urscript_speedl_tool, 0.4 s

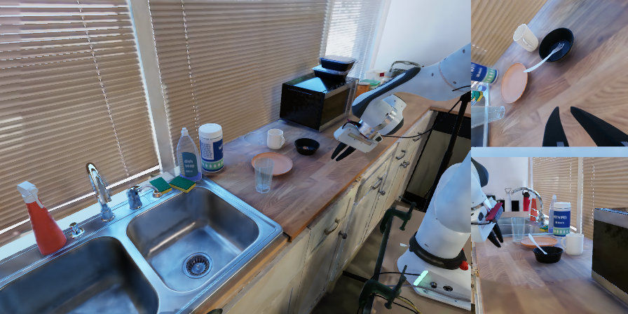R 444 607 976, -51 85 11, 85 48 21, 26. Camera 878, -1 52 85, 100 1 0

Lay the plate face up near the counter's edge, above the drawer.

speedl(in_tool([0.005, -0.190, 0.110, 0.38, 0.14, 0.68]), a=5)
rq_move(184)
